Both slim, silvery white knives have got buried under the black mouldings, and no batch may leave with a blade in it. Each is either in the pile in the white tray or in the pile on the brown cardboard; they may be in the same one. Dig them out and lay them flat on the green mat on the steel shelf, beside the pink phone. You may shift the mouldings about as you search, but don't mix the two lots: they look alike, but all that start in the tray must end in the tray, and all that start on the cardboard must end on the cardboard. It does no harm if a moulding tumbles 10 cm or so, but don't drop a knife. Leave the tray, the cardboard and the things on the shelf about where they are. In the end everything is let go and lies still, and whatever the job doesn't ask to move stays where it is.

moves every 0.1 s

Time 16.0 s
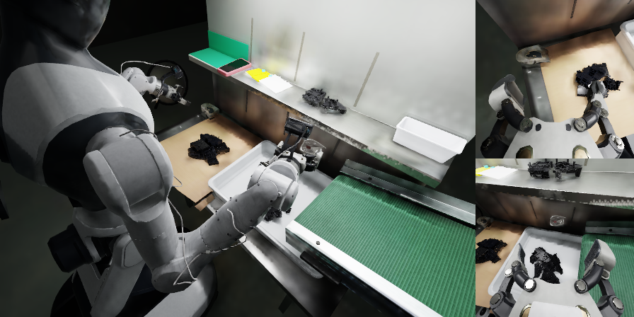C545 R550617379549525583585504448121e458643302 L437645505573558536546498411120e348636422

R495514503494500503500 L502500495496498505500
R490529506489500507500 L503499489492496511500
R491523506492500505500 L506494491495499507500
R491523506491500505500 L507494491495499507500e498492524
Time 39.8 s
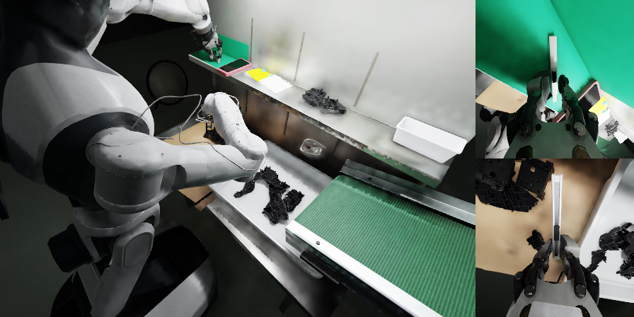C545 R492673448515595529586502449014e502603356 L477605534531589533594465505019e397534464

R498528499 L500500500500500500514
R498528499
R499532501
R499525498e489517499
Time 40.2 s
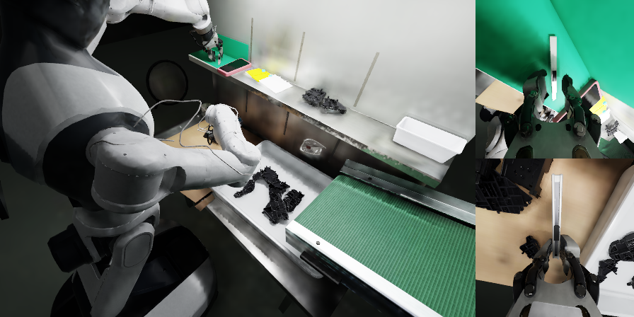C545 R492685448515595528586501449014e498609356 L477605534531589533594465505027e396533463

R499520498e489515499 L495488494
R498521501 L490475488502500500500e487474489
R498525500 L488467488e484470486
R498518500 L484478481505500501500
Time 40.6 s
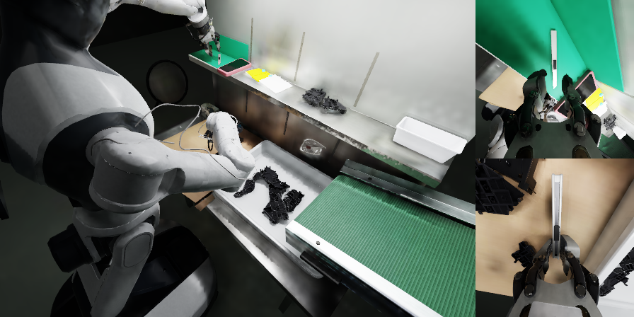C545 R491693447515595528586501449014e495614356 L473596530531588536594465504027e392525460

R499512500 L482489472508500501500
R499510501 L481495465507501502500
R499506501 L489496477504501501500
R499502501500500500516 L489497479504501501500
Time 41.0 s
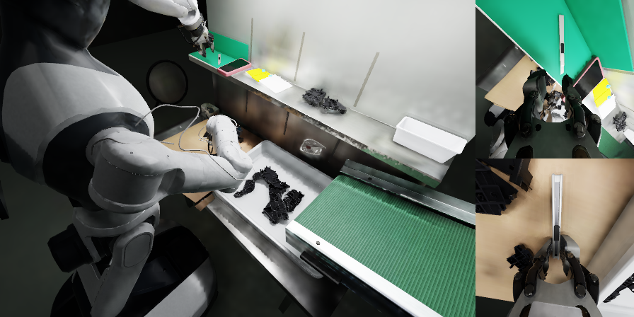C545 R491697447515595528586501449015e493615356 L467594520530585544594466501027e382516455

R500500502501500499516 L484497473507500501500e485480481
R500500501501500499513 L482496467508501502500e484477475
L488496480505501502500
L490499479505501502500
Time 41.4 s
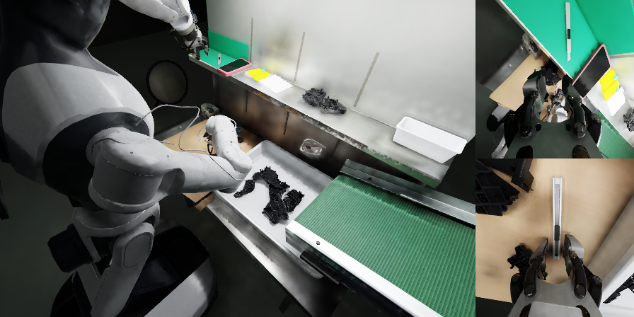C545 R491697448515595528586501449029e493615356 L461593510529581552595468497027e377509448

L487501473507501502500
L486503465507502503500
L492501478504502501500e498489482
R500485500e503500497 L497507479503503502500e504492484
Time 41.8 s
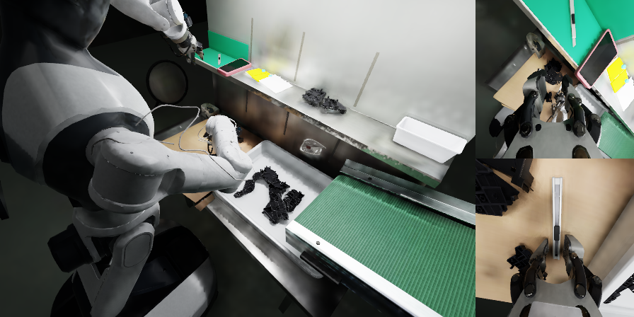C545 R491696447516595528586501449029e493615356 L457594500528577558595470493027e375505441

R500470500e508495496 L496513475504502503500
R499462503 L496518467504504504500
R501474503 L498510479503503503500
R503474501 L503515483501503503500
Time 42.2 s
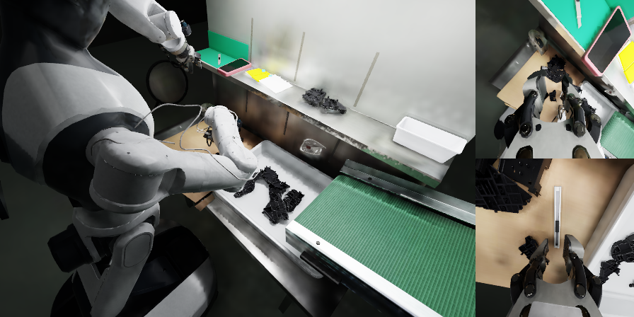C545 R491685447515595528586501449029e497612355 L456599490527575561596475489027e378503437

R504469496 L508522481500504503500
R505462497 L508531476499505505500
R504475499 L505519485499503503500
R510483490e509498488 L508520488498503503505
